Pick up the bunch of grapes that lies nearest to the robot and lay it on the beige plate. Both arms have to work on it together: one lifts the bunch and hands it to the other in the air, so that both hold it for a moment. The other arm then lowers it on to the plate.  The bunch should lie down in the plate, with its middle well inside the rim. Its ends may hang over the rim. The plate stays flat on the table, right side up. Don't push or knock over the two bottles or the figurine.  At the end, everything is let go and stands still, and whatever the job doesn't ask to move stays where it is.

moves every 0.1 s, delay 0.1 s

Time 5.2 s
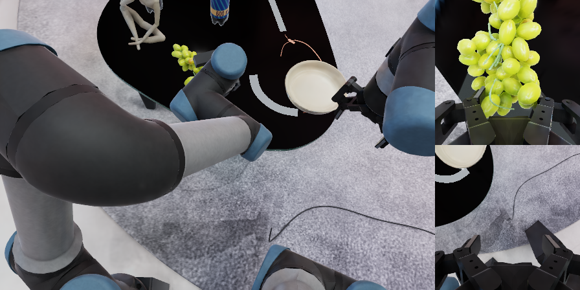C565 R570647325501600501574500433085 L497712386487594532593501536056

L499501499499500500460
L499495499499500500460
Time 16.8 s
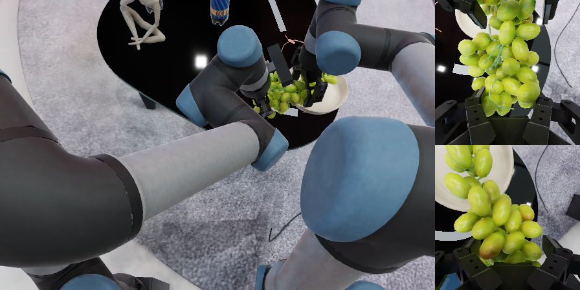C565 R557690374495599487525489404085 L531687368529593522531513406055

R500503497
R500502498499500500460
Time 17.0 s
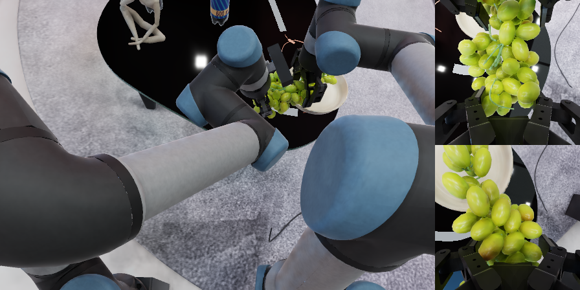C565 R557690374495599486525488404069 L531687368529593522531513406055

R500501498499500500460
R500501499500500500460
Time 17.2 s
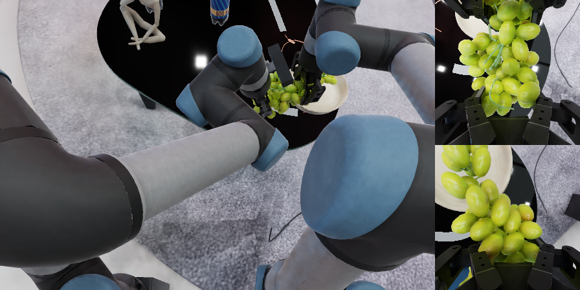C565 R557690374495599486525488404047 L531687368529593522531513406055

R500500499500500500460
R500500499500500500460
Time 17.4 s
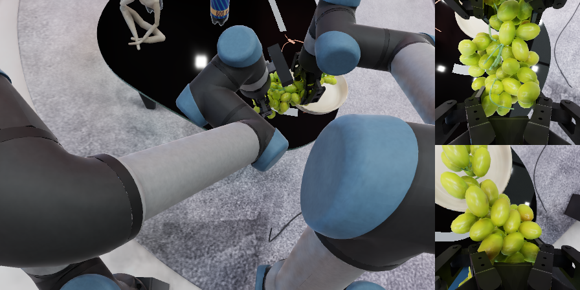C565 R557690374495599486525487404045 L531687368529593522531513406055

R500500499500500500460
hold
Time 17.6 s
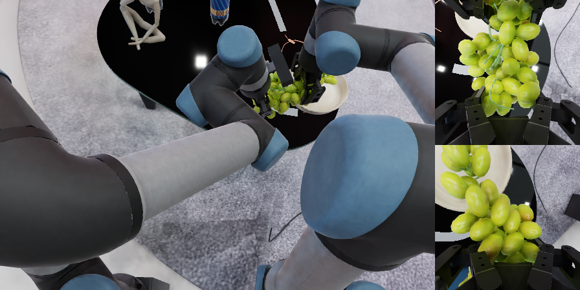C565 R557690374495599486525487404045 L531687368529593522531513406055

hold
L500500500500500500530
L500500500500500500530
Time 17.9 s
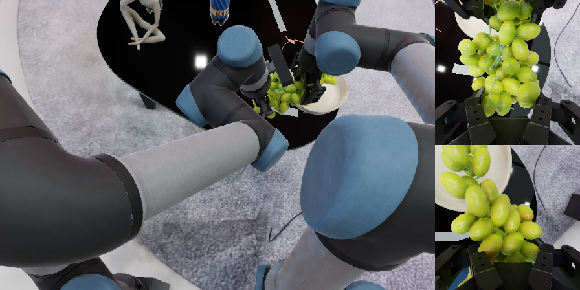C565 R557690374495599486525487404045 L531687368529593522531513406055

L500500500500500500530
L500500500500500500530
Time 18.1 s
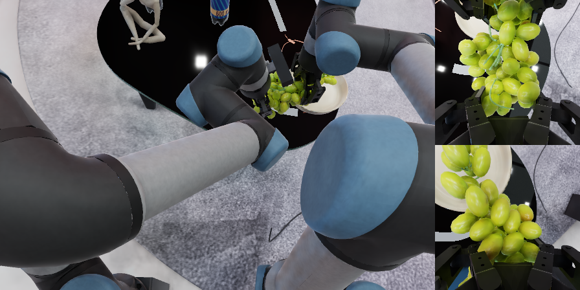C565 R557690374495599486525487404045 L531687368529593522531513406056

L499494499500500500528
L497489498500500500513
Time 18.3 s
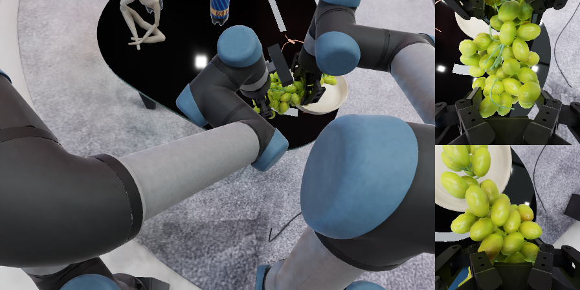C565 R557691373495599485525487404045 L531687368529593522531513406078

L495483496
L493479495
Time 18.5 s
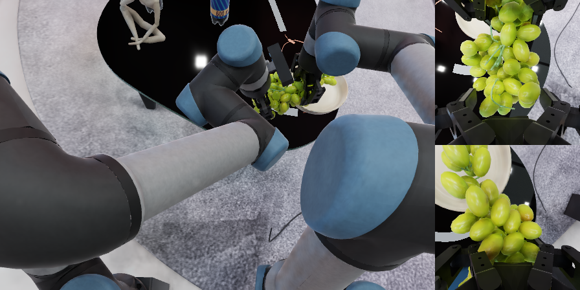C565 R557691373495599485525487404045 L531687368529593522531513406085

L493477494
L493477494
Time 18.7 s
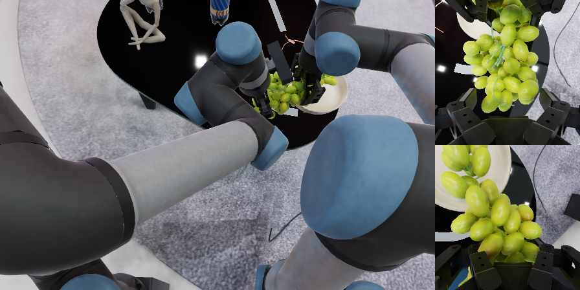C565 R557691373495599485525487404045 L530684367529593522531513406085

L493477494
L492477494
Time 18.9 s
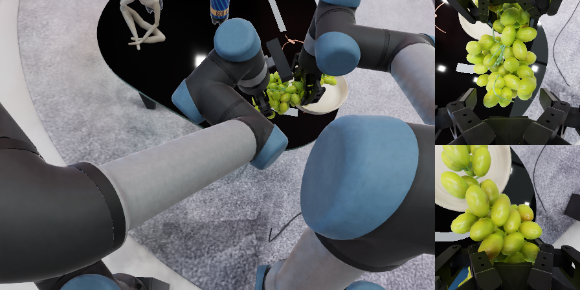C565 R557690373495599486525487404045 L529682366529593522531513406085

L492476494
L492476494
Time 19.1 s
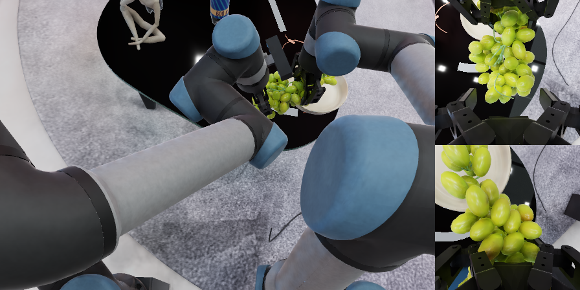C565 R557690373495599486525487404045 L528679366529593522531513406085

L492476494
L493477494
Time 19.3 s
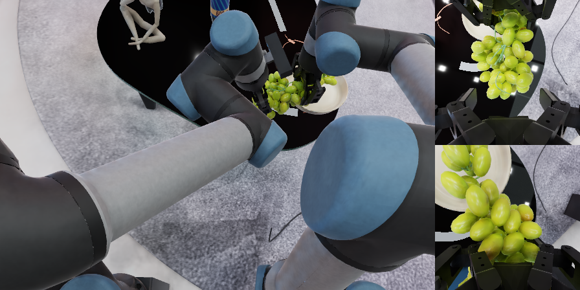C565 R557690373495599486525487404045 L527676365529593522531513406085

L494482495
L496488496
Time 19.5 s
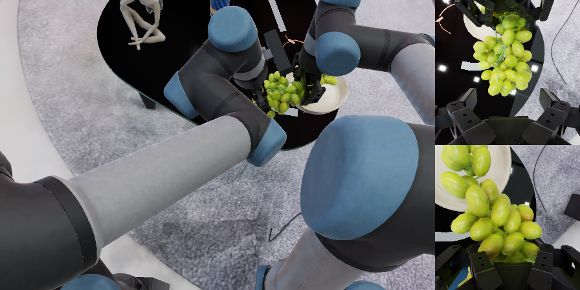C565 R557690373495599486525487404045 L527674365529593522531513406085

L498492497
L499496498
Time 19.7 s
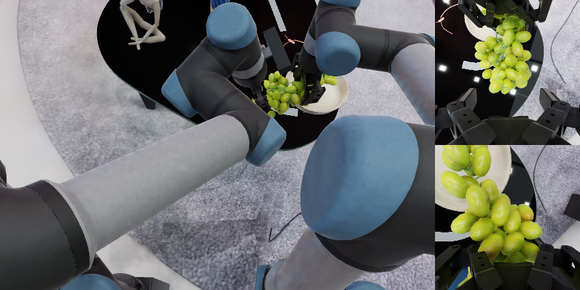C565 R557690373495599486525487404045 L526672364529593522531513406085

L499497499
L499498499
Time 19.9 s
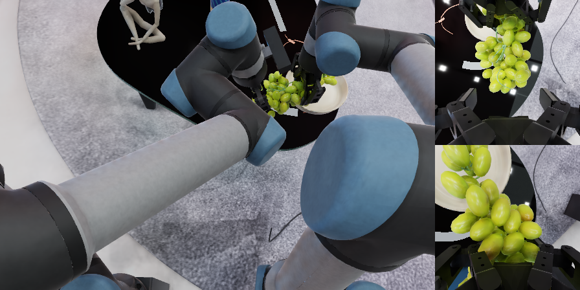C565 R557690373495599486525487404045 L526672364529593522531513406085

hold
hold
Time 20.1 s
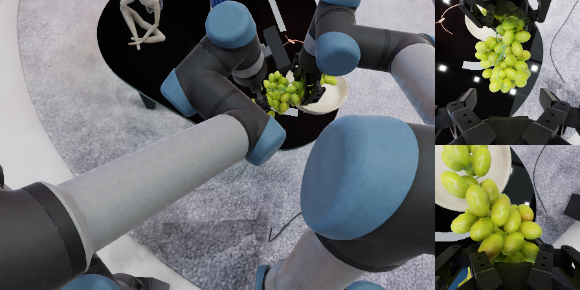C565 R557690373495599486525487404045 L526671364529593522531513406085

hold
hold
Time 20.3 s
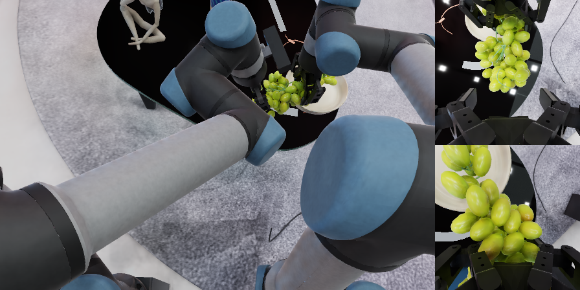C565 R557690373495599486525487404044 L526671364529593522531513406085

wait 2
R523510526504501502490
R573530570512504505490
R571530568512503505490
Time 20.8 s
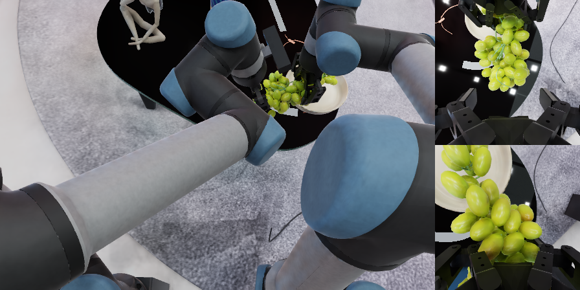C565 R559691376494599487525489404044 L526671364529593522531513406085

R591537578514504505490
R570529556511503503490
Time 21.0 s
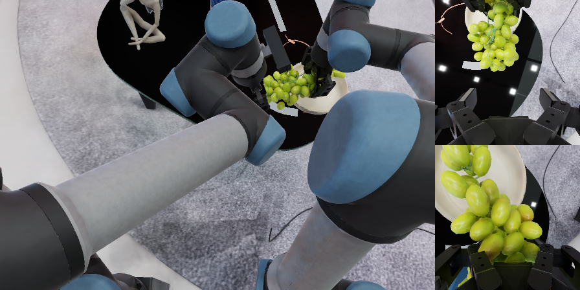C565 R567695384492599492524494403044 L526671364529593522531513406085

R549521537507502502490
R529513521504501501490
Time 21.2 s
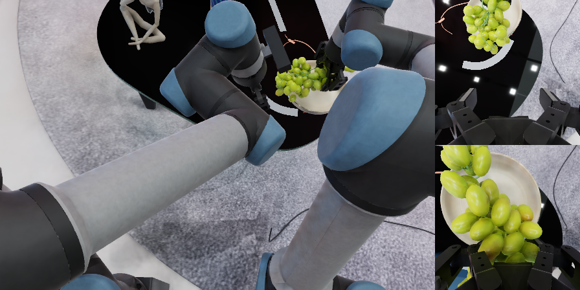C565 R577698392490599497522500403044 L526671364529593522531513406085

R515507510
R507504505
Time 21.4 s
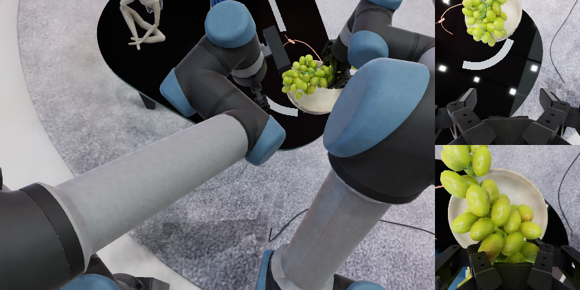C565 R581700395490599499522502402044 L526671364529593522531513406085

R503503502
R501502501
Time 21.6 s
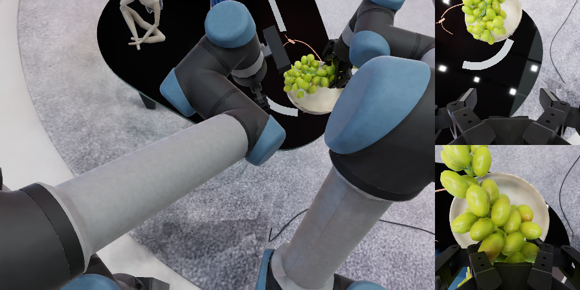C565 R582700395489599500522502402044 L526671364529593522531513406085

hold
hold
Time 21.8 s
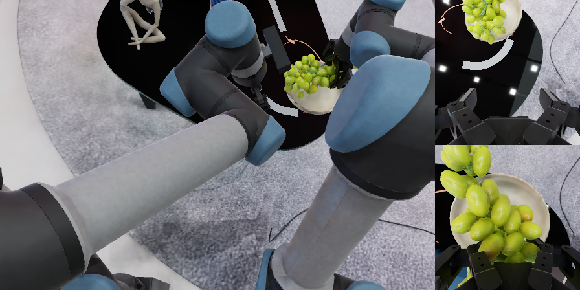C565 R582701396489599500522502402044 L526671364529593522531513406085

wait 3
R499503499
R498505499
R498508499500500499490
R498510499
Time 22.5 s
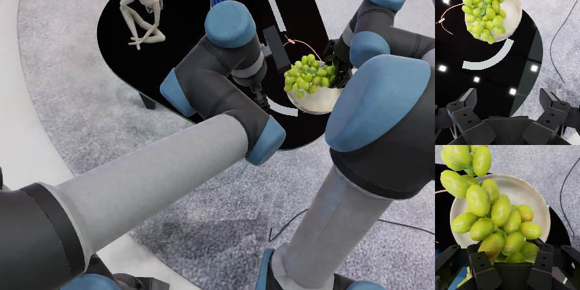C565 R582701396489599500522502402044 L526671364529593522531513406085

R498511498
R498511498500500498490
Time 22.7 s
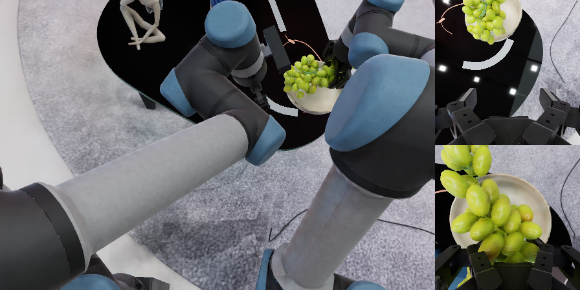C565 R582702396490599500522503402044 L526671364529593522531513406085

R498510498
R498510498
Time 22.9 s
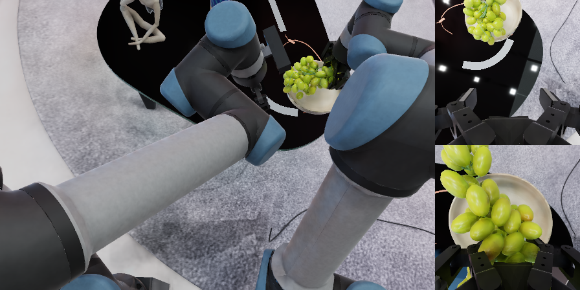C565 R582703396490600501522503402044 L526671364529593522531513406085

R498509498
R499509497
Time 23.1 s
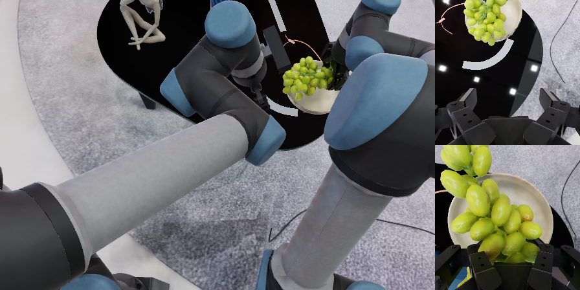C565 R582704396491600501522503402044 L526671364529593522531513406085

R499508497
R499508497
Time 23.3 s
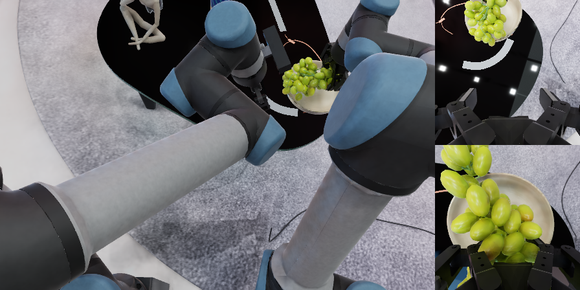C565 R582705396491600501522503402044 L526671364529593522531513406085

R499507498
R499507498
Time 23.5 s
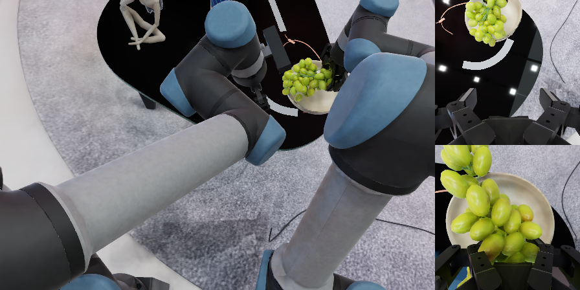C565 R582705396491600501522503402044 L526671364529593522531513406085

R499507498
R499507498
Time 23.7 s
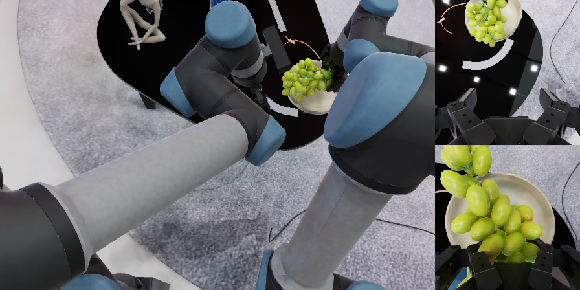C565 R582706396491600501522503402044 L526671364529593522531513406085

R499507497
R499507497
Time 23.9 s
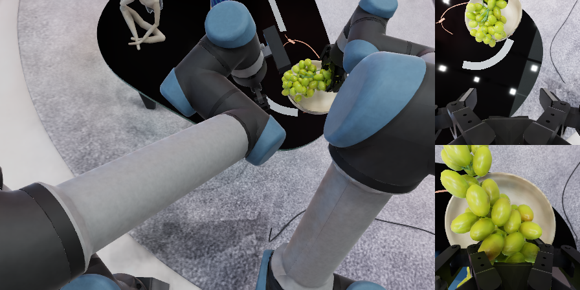C565 R582706396491600501522503402044 L526671364529593522531513406085

R499507497
R499507497
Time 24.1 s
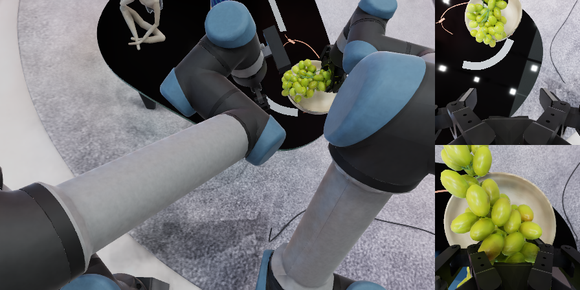C565 R582707396491600501522503402044 L526671364529593522531513406085

R499507498
R499505498
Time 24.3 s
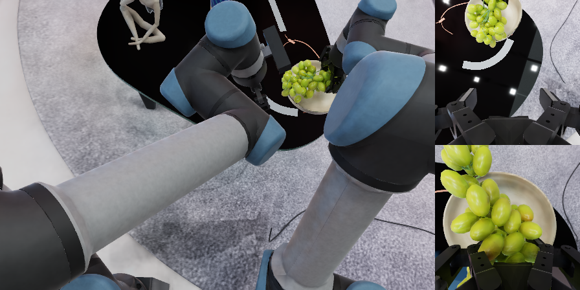C565 R582707396491600501522503402044 L526671364529593522531513406085

R499504498
R499504498
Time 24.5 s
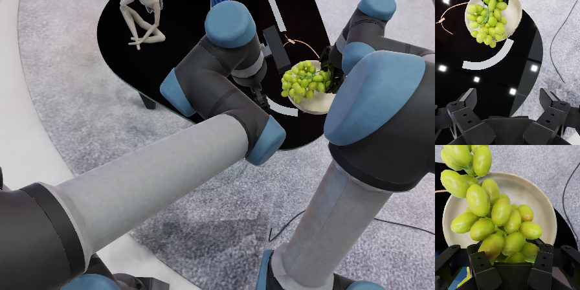C565 R582708396491600501522503402044 L526671364529593522531513406085

R499503498
R500503498
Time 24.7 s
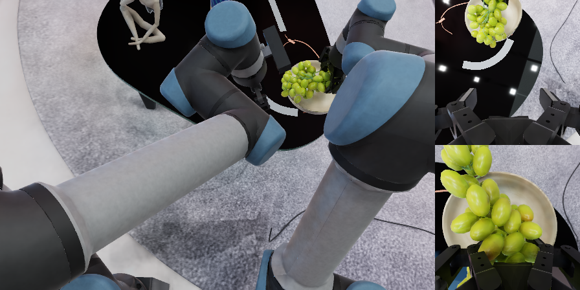C565 R582708396491600501522503402044 L526671364529593522531513406085

R500502498
hold
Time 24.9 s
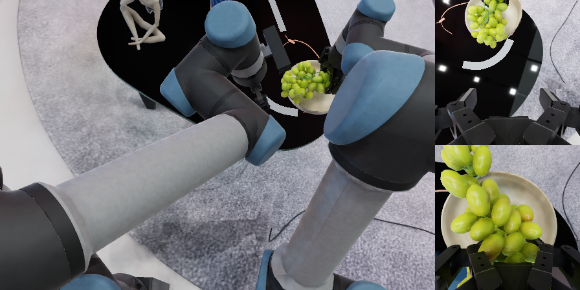C565 R582708396491600500522502402044 L526671364529593522531513406085

hold
hold
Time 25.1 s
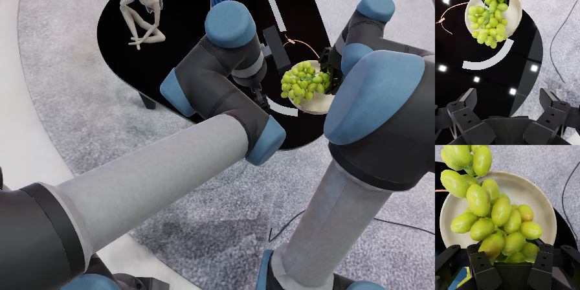C565 R582709395492600500522502402044 L526671364529593522531513406085

hold
R500499500500500500540
R500499500500500500540
